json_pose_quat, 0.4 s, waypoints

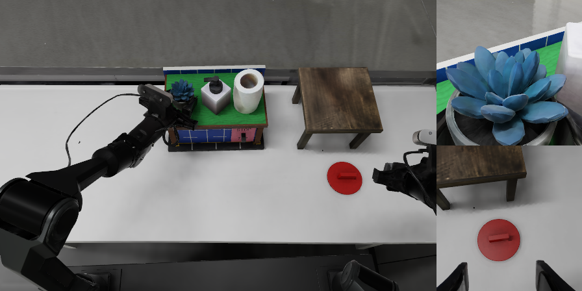R 202 -358 283, 59 -10 -80, -17 -99 0, 45. L 453 88 176, 83 -47 -31, -50 -87 -1, 59. Camera 3 5 849, 42 -1 -91, -2 -100 0
{"right": {"position": [0.202, -0.358, 0.283], "rotation": [0.028, 0.945, -0.079, 0.316], "gripper": 0.045}, "left": {"position": [0.453, 0.088, 0.176], "rotation": [0.148, 0.782, -0.210, 0.568], "gripper": 0.059}}

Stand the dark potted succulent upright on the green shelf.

{"right": {"position": [0.203, -0.357, 0.283], "rotation": [0.027, 0.945, -0.078, 0.317]}, "left": {"rotation": [0.149, 0.781, -0.210, 0.569], "gripper": 0.023}}
